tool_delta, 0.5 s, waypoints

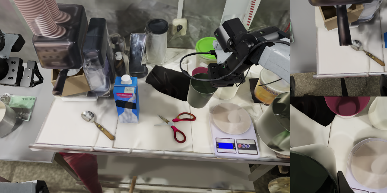R 213 522 451, -13 94 32, 99 10 10, 5. L -357 404 387, 4 87 49, 100 0 -10, 98. Camera 721, -3 79 61, 100 4 0

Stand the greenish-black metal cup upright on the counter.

R543415591498501505495 L500500500
